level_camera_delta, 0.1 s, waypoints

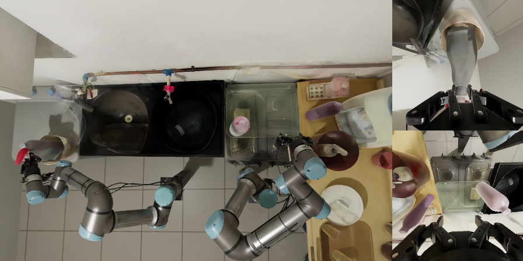R 376 1095 64, 1 88 48, -100 1 1, 88. L -1115 1185 -53, -58 42 70, -76 3 -65, 35. Camera 1531, -9 99 8, 100 9 0

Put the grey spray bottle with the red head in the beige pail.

L497540503499502499466
